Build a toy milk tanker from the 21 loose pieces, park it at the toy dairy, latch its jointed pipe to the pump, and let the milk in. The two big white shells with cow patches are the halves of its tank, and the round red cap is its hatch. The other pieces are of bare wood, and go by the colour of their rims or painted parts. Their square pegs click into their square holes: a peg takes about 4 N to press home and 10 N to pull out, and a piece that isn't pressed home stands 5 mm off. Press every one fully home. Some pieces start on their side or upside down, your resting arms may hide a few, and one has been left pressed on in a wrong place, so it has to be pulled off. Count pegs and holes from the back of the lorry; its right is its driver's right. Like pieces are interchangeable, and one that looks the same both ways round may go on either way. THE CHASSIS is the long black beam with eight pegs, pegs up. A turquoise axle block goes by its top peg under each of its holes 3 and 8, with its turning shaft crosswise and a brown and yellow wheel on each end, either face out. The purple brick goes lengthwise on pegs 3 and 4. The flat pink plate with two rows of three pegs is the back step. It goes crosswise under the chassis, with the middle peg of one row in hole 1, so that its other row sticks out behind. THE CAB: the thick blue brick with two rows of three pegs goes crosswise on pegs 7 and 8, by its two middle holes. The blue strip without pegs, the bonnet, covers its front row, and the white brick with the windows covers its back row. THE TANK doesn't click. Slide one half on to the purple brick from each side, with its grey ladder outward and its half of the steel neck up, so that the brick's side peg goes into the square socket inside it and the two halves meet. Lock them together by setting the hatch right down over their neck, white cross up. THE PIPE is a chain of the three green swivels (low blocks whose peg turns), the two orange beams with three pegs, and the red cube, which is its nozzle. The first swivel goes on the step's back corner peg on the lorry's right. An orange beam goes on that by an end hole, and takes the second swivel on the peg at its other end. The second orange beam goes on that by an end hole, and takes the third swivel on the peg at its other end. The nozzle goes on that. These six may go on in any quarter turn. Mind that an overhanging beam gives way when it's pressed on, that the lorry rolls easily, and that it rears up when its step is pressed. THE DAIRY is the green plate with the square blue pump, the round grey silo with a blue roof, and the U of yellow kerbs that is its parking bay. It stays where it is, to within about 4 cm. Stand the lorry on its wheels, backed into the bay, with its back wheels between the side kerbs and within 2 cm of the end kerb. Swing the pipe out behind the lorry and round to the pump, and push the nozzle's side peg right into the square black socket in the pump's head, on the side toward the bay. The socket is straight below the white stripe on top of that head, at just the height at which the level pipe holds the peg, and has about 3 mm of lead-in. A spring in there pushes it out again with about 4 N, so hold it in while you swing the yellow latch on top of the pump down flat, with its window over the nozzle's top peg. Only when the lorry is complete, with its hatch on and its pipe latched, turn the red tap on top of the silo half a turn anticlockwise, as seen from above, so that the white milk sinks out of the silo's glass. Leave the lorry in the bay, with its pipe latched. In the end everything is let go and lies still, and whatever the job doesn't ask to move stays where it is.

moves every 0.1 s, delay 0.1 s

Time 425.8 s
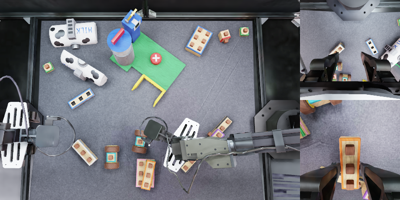C583 R523696233501600502459502409031 L422664245503600499499501600053

R492532495 L500505502501500503500
R497530498 L500505501501500503500
R498518499 L500504502
R499508499 L500505501501500503500
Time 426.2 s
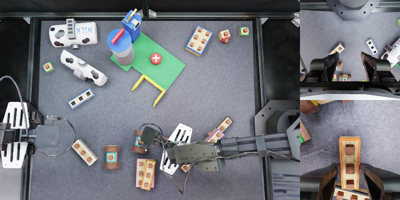C583 R521706232500600502459502409031 L422664245503600499499501600053

R499501498 L501505502501500503500
R498500498 L501505501501500503500
R498500499 L500505502501500503500
R498500498 L501505502
L501505501501500503500
L501505502501500503500
R499501499 L501505501501500503500
R498500498 L500505501
L501504501
L500505502501500503500
L500505502501500503500
R498500499 L500505502501500503500
R498502498 L500505502501500503500
R499505499 L501505501501500503500
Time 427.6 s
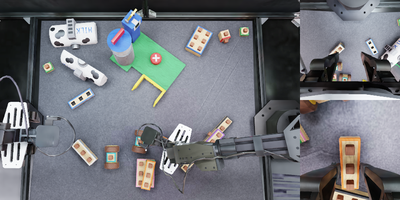C583 R521707232500600502460501409031 L422664245503600499499501600053

R501508499 L501505502501500503500
R501508499 L501505502501500503500
R501506499 L500506502501500503500
R501503500 L500504502
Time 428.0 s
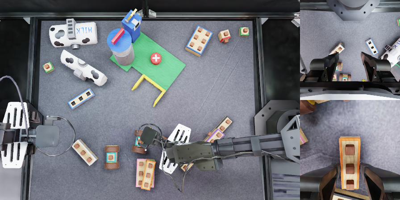C583 R521709232499600501459501409031 L422664245503600499499501600053

L501505502501500503500
R502501500 L501504501
R502501500 L501505502501500503500
R502501500 L501505501501500503500
R502501499 L500505502501500503500
R502501499 L501504501
L501504502
L500505502501500503500
R502501500 L500505502501500503500
L501505501501500503500
L501505502501500503500
L501504502
R502501500 L500504502
L500505502
L501505502501500503500
L501505501501500503500
L501505501
L500505501501500503500
L501504501
L501505501
L501504501
L501505502
R500500500500500500523 L501505502
R500500499500500500523 L500505502501500503500
R499499498500500500519 L500505502501500503500
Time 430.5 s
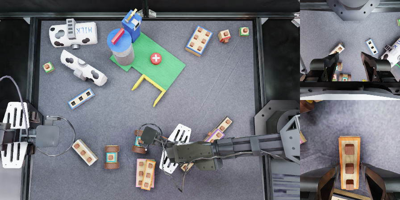C583 R522709232500600501459501409049 L422664245503600499499501600053

R497499500 L501504501
R498499499 L501504501
R497498499 L500505501
R496498500 L500504501
R497487499 L501505501501500503500
R496475499 L501505502501500503500
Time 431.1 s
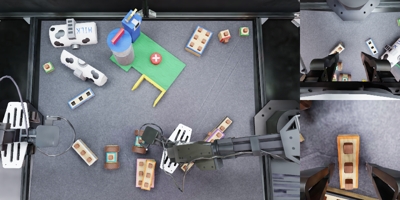C583 R523709232502600502459502409052 L422664245503600499499501600053

R494456500 L500506502501500503500
R492443501500499503500 L500505502
R499447520499497504500 L500506502501499503500
R506458541499495503500 L501506502501500503500
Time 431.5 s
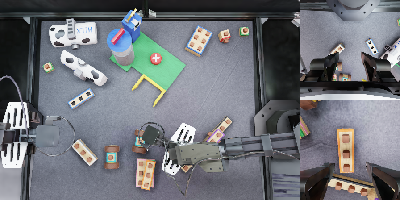C583 R524696234503600502461503408052 L422664245503600499499501600053

R513473561499496503500 L501505502
R521487571500496501500 L501505502501500503500
R526494572500495500500 L501506501501500503500
R527495569500494501500 L501505502501500503500
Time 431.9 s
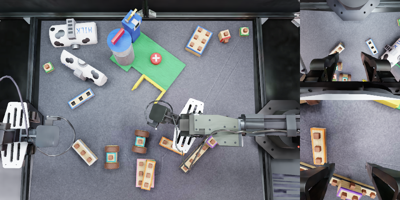C583 R531690256502600501469502405052 L422664245503600499499501600053

R530496569500495501500 L500504502
R531496568500495501500 L500505501501500503500
R533497568500495501500 L501505502
R534496567499495502500 L501505502501500503500
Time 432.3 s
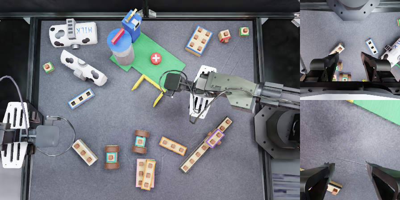C583 R543690280503600501478502403052 L422664245503600499499501600053

R538497566500496502500 L501505502501500503500
R539496565500496502500 L501505502501500503500
R540497564500495502500 L500505502
R542498563500495501500 L501505501501500503500
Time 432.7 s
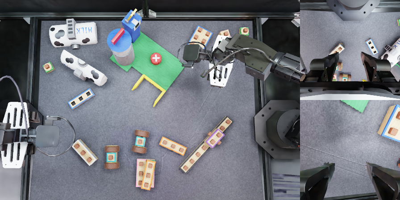C583 R558690302502600500486501401052 L422664245503600499499501600053

R543497563500496502500 L500505501501500503500
R544497563501495502500 L500505502501500503500
R546497563501496502500 L501505502501500503500
R548497562501495502500 L501505502
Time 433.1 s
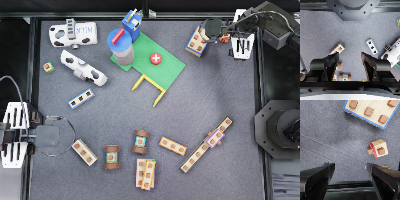C583 R574690322501600500495500400052 L422664245503600499499501600053

R546498557501495502500 L501505502
R546499554501496502500 L500505502501500503500
R528511535 L500505502
R513522519 L500504501
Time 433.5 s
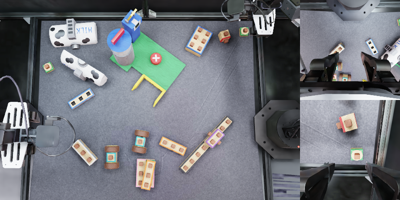C583 R590692338501600499500499400052 L422664245502600499499501600053

R501525510 L501504502
R499524506 L500504502
R499515503 L500504501
R499507502 L501504501
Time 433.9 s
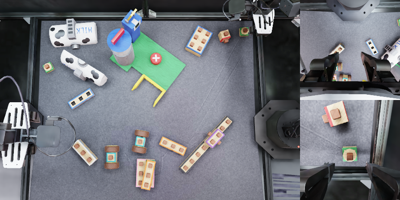C583 R590700340500600500500500400052 L422664245502600499499501600053

R499502502 L501504502
R499501502 L500504502
R500500503 L500504501
R500500503 L500504502
R499500503 L501503501
R498500503 L500503502
R499500504 L500504502
R499499503 L501503501
R499499503 L500504502
R499500502 L500504501
R498499503 L500503502
R500500503 L500504502
R499499503 L500504501
R499499503 L500504501
R500501502 L500503502
R499499503 L500504501
R499500503 L500504502
R499500502 L500503501
R499500502 L501503502
R500500503 L500504501
R500500503 L500504501
R499506504 L500504501
R500512506 L501504502
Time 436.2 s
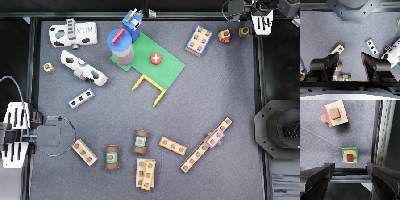C583 R590701340500600500500500400052 L422664245502600499499501600053

R500509505 L500503502
R501509504 L500504502
R500509503 L501504502
R500509503 L501503502
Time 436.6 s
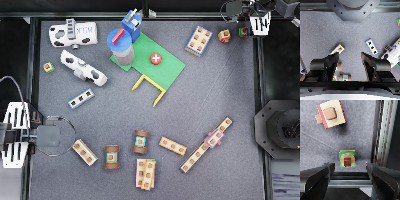C583 R590705341500600501501501400052 L422664245502600499499501600053

R500508502 L500504501
R499508500 L500503501
R500507501 L500503501
R500509501 L500503501
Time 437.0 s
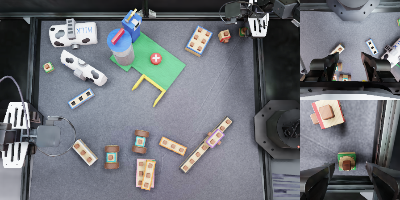C583 R590707341500600501501501400052 L422664245502600499499501600053

R500508501 L500504502
R500505501 L500503501
R499502501 L500504502
L501503501
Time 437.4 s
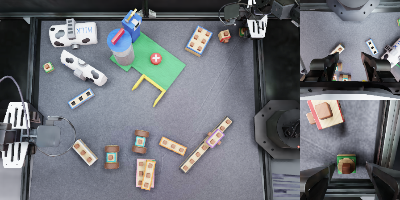C583 R590709341500600501500501400052 L422664245502600499499501600053

L500504502
L500503501
L500504502
L501503501
L501503502
L500503502
L500504502
L500503501
R500499502 L500503501
L500504501
L500504502
L500503501
L500504502
L500503501
L500504501
L500503502
R499499502 L500503501
L501503502
R500499501500500500460 L500504502
R500499500500499500460 L500503501
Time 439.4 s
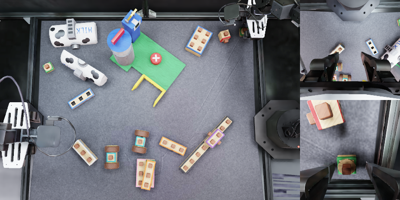C583 R590709341499600500501500400039 L422664245502600499499501600053

R500500500500500500461 L500503502
R499499500501500500470 L500503501
R499500500500500500470 L500504501
R500499500500500500470 L500503501
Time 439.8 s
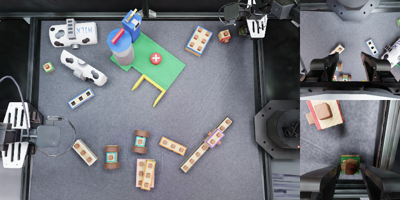C583 R590709342499600501501501400030 L422664245502600499499501600053

L501504502
L500503501
L500504501
L500504501
L500504501
L500504501
L500503502
L501503502
L501503502
L500503502
L500504501
L500503501
L500504501
L501504502
L500504501
R500487501 L500503501
R500474501 L500503501
R497457501 L500504502
R496447500502499500490 L500504501
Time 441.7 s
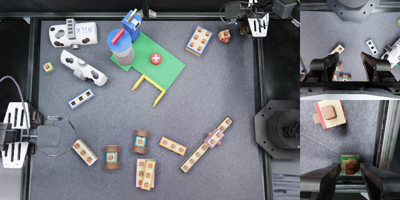C583 R590703341500600500502500400030 L422664245502600499499501600053

R480453486501493500490 L501504501
R464462472501488499490 L501504502
R449480457500483499490 L500504501
R445492449500481499490 L501504501
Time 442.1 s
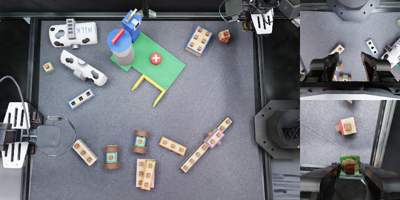C583 R580689333500600501514501401030 L422664245502600499499501600053

R446499444499481499490 L500503502
R449501443499482499490 L500504502
R450501441500481499490 L501503502
R451502441500481500490 L500503501
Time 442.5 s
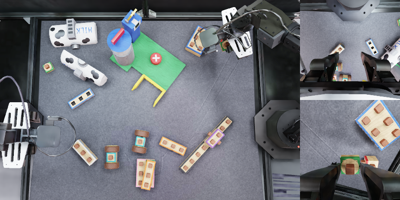C583 R561688313500600501537500407030 L422664245502600499499501600053

R453502440500481500490 L500504501
R455502438500481499490 L500503502
R456501437500482499490 L501504501
R457501436500481499490 L500504501
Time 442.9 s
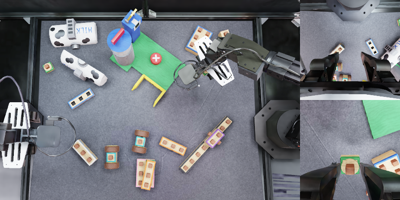C583 R544688291500600501558501418030 L422664245502600499499501600053

R458501435500481500490 L501503502
R459503435499481500490 L501503501
R460503433499482500490 L500503502
R461502433500482500490 L500504502
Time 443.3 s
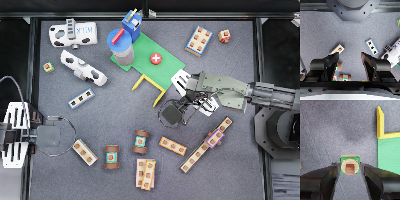C583 R530688268499600500575501434030 L422664245502600499499501600053

R462501431500481500490 L500503501
R465502429500481500490 L501504502
R471510438500484500490 L500504502
R475518447500486500490 L500503501
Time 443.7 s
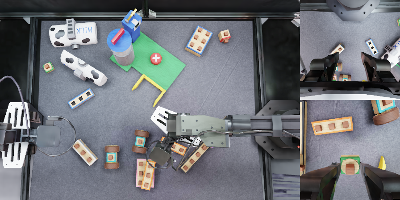C583 R519689244499600500588501453030 L422664245502600499499501600053

R484524468500492501490 L501503501
R490526483500496501490 L501503501
R495517495 L500503501
R500510499 L500504501
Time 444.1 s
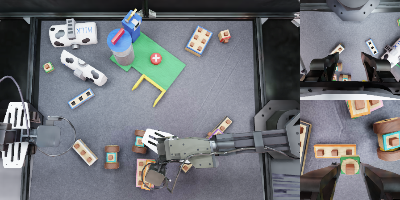C583 R514695236498600500592502460030 L422664245502600499499501600053

R501505499 L500504502
R502506499 L501504501
R502505500 L500503501
R502505499 L500503502
R503504498 L500503501
R502505500 L501503502
R502505499 L501503502
R502504500 L500504502
R501503499 L500504501
R503505499 L500504501
R502505498 L500504501
R503505499 L500503501
R503504499 L500503501
R502504500 L500503502
R502505501 L500504501
R502504499 L500504501
R503504499 L501503502
R502505499 L500504501
R502504500 L500503502
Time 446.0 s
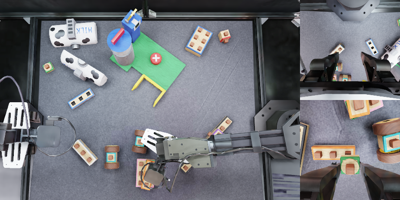C583 R514696236498600500592502460030 L422664245502600499499501600053

R501503499 L500504501
R502503499 L501503501
R502503499 L500503501
R501502499 L500503502
R502503500 L500503501
R501502499 L500504502
R501502499 L501503501
R501502500 L500503502
R501502499 L501503501
R502503499 L500504501
R501502499 L500503501
R501502499 L500503502
R502502499 L501504501
R501501499 L500503501
L500503502
R502504498 L501503501
R502507496 L501503502
R503510495 L500503502
R503510495 L501503501
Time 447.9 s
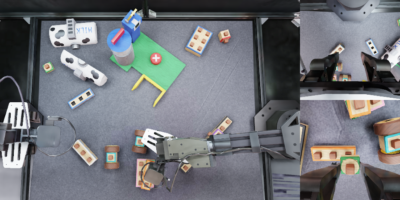C583 R514698236498600500591501459030 L422664245502600499499501600053

R503509496 L501503502
R501509498 L500503501
R502507498 L500503501
R502506497 L500503501
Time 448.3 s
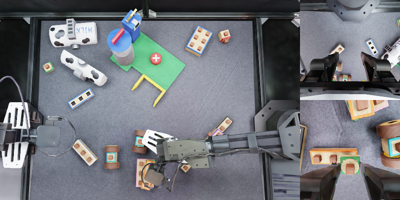C583 R515701235498600500591501459030 L422664245502600499499501600053

R503504499 L501503502
R502502498 L501503502
R502502498 L500503501
R502502498 L500503501
R502502498 L500503502
R501502499 L500503502
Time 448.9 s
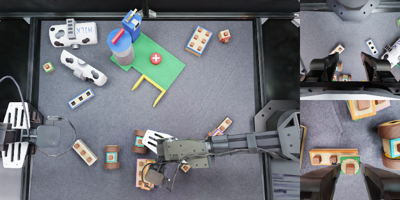C583 R515701235498600500591501459030 L422664245502600499499501600053

L500503501
L501503501
L501503501
L501503502
L500503501
L500504501
R499502499 L500504501
R499504499 L501503501
R499502500 L500504502
L500503502
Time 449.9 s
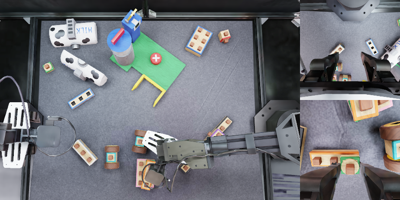C583 R515702235499600500592501460030 L422664245502600499499501600053

L501503502
L500503502
L500504501
L501503501
L500504502
L501503502
L500504502
L500503501
L500503501
L500504502
L500504501
L501503502
R498499500 L500503501
L500504501
L500504501
L501503502
L501504502
L501503501
L500504501
L500503502
L500504501
L500504501
L500503502
R500500500 L500503501
R501502501 L500504502
R502503501 L501504502
R502504502 L501503501
R504505502 L500503501
R504504500 L500503501
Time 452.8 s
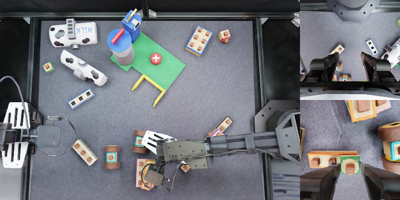C583 R514702235498600500591502460030 L422664245502600499499501600053

R506505502 L501503502
R506504501 L501503502
R505503501 L501503501
R505503501 L500504502
R506504501 L501503501
R505503502 L500503501
R504503501 L500503501
R504503501 L501503502
R505503501 L500503502
R506504501 L500504502
R504503501 L500504502
R505504501 L500503501
R505504501 L501503501
R505504502 L501503501
R505503502 L500503501
R505503502 L500503501
R506503502 L501503502
R507505504 L501503502
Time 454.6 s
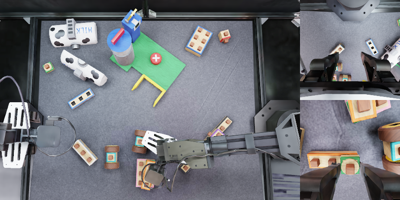C583 R514703235497600500592502460030 L422664245502600499499501600053

R507504503 L500504501
R507504504 L500503501
R507504504 L500503501
R507504504 L500503501
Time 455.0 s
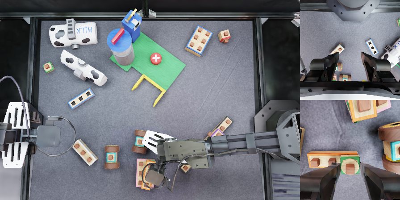C583 R515703235497600499592503460030 L422664245502600499499501600053

R506503503 L500503502
R506504502 L500503502
R506504504 L500503501
R506504504 L500503502
R507504503 L500503502
R507504503 L501503501
R506504503 L500503501
R505503503 L500504502
R505503503 L500503502
R506504503 L500503501
R506504503 L500503501
R506503503 L500504502
R506503502 L501504502
R506504501 L500504501
R505503500 L500504501
R503501500 L500503501
